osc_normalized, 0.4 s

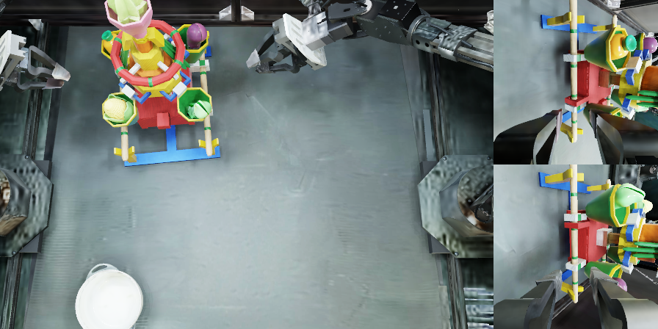R 245 -41 143, -9 82 -57, -5 56 82, 28. L 212 320 151, 9 -76 -64, 6 -64 76, 27. Camera -151 -21 908, 26 0 -97, 0 -100 0

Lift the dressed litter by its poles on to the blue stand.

[-0.004, 0.004, -0.004, 0.000, 0.000, 0.000, 0.09, 0.002, -0.001, 0.002, 0.001, -0.004, 0.001, 0.09]
